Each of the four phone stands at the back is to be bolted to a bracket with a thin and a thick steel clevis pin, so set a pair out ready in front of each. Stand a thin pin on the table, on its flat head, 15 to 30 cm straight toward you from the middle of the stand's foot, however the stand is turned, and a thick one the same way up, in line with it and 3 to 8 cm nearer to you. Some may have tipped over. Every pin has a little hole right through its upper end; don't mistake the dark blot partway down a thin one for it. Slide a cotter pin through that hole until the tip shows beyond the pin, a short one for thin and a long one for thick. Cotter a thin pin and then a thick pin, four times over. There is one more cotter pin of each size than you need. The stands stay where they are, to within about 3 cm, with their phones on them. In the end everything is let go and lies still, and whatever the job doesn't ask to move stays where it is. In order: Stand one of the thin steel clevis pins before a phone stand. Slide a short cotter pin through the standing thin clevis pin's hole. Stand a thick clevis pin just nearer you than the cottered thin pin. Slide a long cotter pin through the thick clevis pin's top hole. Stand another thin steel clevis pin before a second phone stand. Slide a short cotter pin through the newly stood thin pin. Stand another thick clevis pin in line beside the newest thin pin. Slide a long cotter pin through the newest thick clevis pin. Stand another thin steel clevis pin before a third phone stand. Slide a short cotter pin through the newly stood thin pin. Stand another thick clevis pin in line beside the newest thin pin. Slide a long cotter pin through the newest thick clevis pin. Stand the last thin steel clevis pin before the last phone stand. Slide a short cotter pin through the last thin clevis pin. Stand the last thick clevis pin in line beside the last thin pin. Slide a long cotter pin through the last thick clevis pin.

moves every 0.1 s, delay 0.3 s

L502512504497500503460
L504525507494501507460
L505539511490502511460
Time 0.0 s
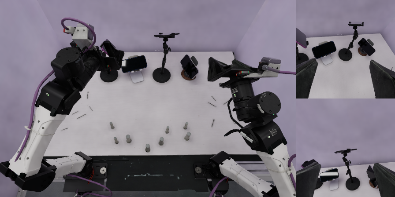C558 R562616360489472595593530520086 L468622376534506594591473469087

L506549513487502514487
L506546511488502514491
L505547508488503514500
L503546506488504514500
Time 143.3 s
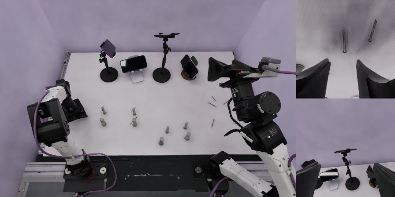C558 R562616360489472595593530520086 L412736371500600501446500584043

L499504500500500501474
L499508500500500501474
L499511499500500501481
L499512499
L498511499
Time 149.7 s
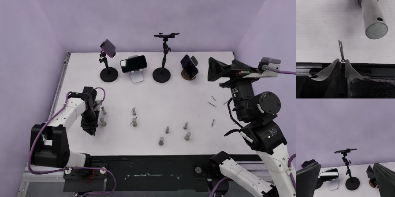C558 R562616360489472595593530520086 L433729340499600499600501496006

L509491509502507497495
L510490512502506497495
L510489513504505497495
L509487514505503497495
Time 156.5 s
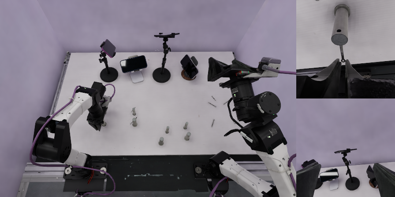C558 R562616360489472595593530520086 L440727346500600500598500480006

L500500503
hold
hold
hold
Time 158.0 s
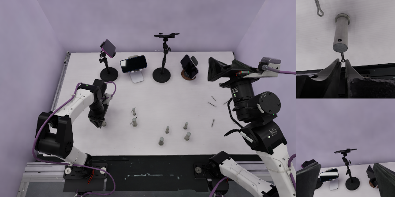C558 R562616360489472595593530520086 L441727349500600500598500480006

L501500505
L501500505
L501500504
L501500502
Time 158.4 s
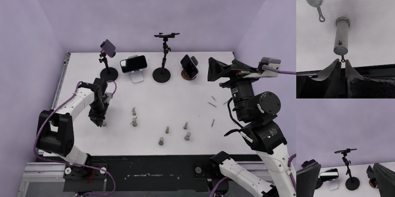C558 R562616360489472595593530520086 L441727351500600500598500480006

hold
hold
hold
L500500500500500499525
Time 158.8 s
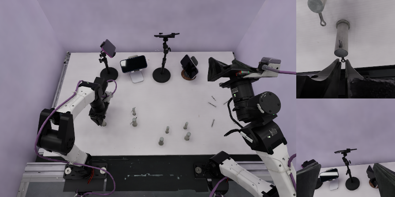C558 R562616360489472595593530520086 L441727352500600500598500480006

L500500500500500499525
L500500500500500499522
hold
hold
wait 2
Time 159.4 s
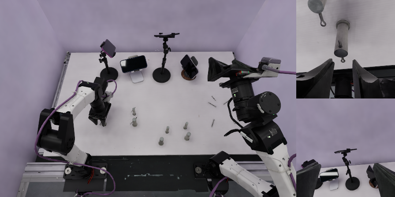C558 R562616360489472595593530520086 L441727352500600500598500480030

R493508506497499497500 L499489500501499500500
R486516512493497494500 L499479500502498500500
R478527518489496490500 L499465500505496499500
R472536523485494486500 L498456497507493498500
R473532518487493487500 L496460493506493499500
R475530513488493487500 L495459492506490499500
R477526508489492488500 L493459491506489499500
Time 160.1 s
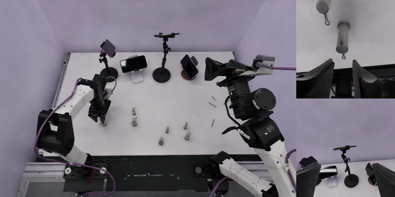C558 R559620364487478597594528519086 L441722355501600505598500480030

R477523506490492488500 L492459492507488499500
R477524506490492488500 L488456495509487499500
R476526505489491487500 L485456496510486499500
R478526504490492488500 L484461497509487500500
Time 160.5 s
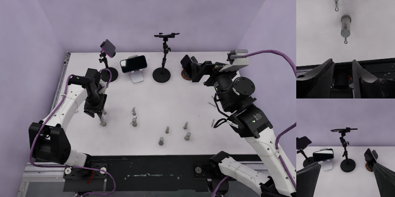C558 R552632371480495598596519520086 L440709355503599515599499487030

R479527503489491488500 L477467500509487501500
R479527502489491488500 L470472503510487502500
R480524501490491489500 L469477505509487502500
R480525499490491489500 L464484508510489503500
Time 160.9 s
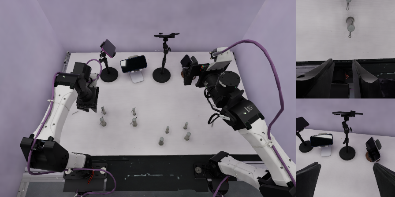C558 R545642374475510596596510524086 L436695357503596528600498497030

R480527498490491488500 L462490511511491503500
R482524497490491489500 L461495514511492503500
R481528497489490488500 L460497518512493504500
R480532495487490487500 L460500520512495504500
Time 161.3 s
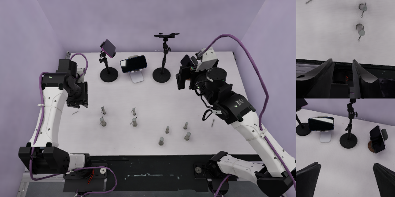C558 R540653376470525592595504530086 L427689358498593536599498511030

R484524494490491489500 L471502517509497503500
R483527492489490488500 L484503513507500501500
R484529491488490488500 L497503509505502500500
R487521492491492491500 L501504506503503499500
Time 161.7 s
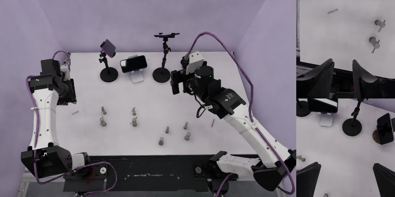C558 R534664376467541585593497537086 L413687362489589544597501522030

R486526490489491489500 L502505504
R487529488488490488500 L501504503
R489521489491491491500 L501504503
R488526487489490489500 L501503502
